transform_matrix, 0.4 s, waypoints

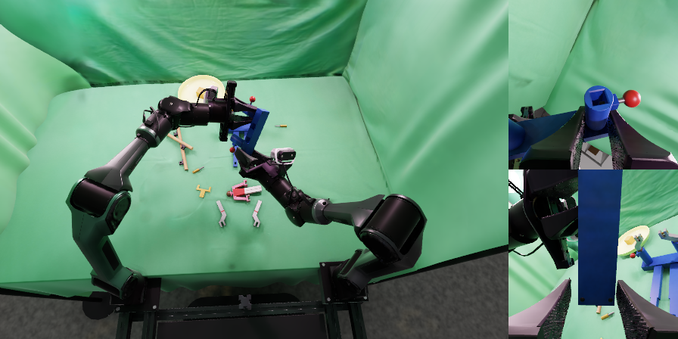R 311 -35 199, 80 60 -9, 40 -63 -66, 49. L 392 -53 269, 12 -95 -29, 48 -20 85, 24. Camera -89 -36 883, 45 -2 -89, -3 -100 1
right matrix: 0.451 0.403 0.796 0.311 -0.492 -0.632 0.598 -0.035 0.745 -0.662 -0.087 0.199; gripper: 0.049
left matrix: 0.869 0.480 0.121 0.392 0.245 -0.204 -0.948 -0.053 -0.431 0.853 -0.295 0.269; gripper: 0.024

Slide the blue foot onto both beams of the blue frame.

right matrix: 0.452 0.402 0.796 0.291 -0.491 -0.633 0.598 -0.050 0.745 -0.662 -0.089 0.200
left matrix: 0.889 0.429 0.162 0.393 0.273 -0.210 -0.939 -0.053 -0.369 0.878 -0.304 0.266; gripper: 0.013
